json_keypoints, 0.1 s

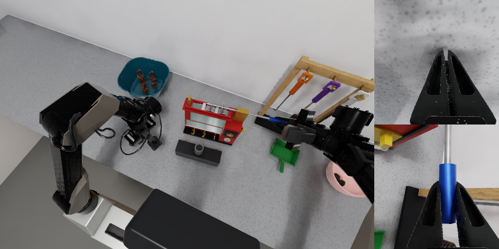R 485 -157 208, 40 74 -54, 72 11 69, 15. L 299 291 16, 3 7 -100, -95 31 -1, 4. Camera 128 4 727, 38 18 -91, 42 -91 0
{"right": {"points": [437.4, -246.7, 272.4, 472.8, -159.4, 196.0, 497.8, -155.5, 220.2]}, "left": {"points": [295.5, 282.4, 135.2, 288.1, 294.8, 15.5, 310.7, 287.4, 15.7]}}

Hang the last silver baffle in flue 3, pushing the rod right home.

{"right": {"points": [437.4, -246.8, 272.3, 478.3, -158.8, 201.0, 492.6, -156.6, 214.8]}, "left": {"points": [294.6, 281.2, 169.3, 288.4, 292.9, 49.6, 307.4, 286.7, 49.7]}}
